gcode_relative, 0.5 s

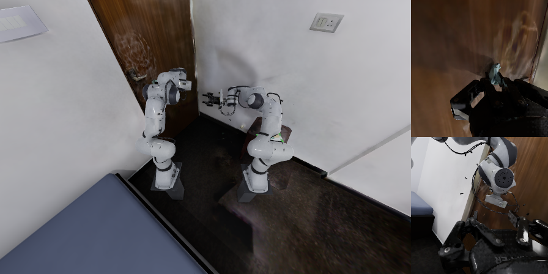R 644 91 236, -9 97 22, 94 1 34, 75. L 719 529 359, 16 99 0, -99 16 0, 24. Camera -458 3 1034, 62 4 -79, 4 -100 -2

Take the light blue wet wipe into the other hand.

T1 G91 G1 X0.0 Y0.0 Z0.0 A0.0 B0.0 C0.0 S74.9
T2 G91 G1 X-26.3 Y-95.5 Z-10.5 A-9.9 B7.5 C-13.4 S0.2
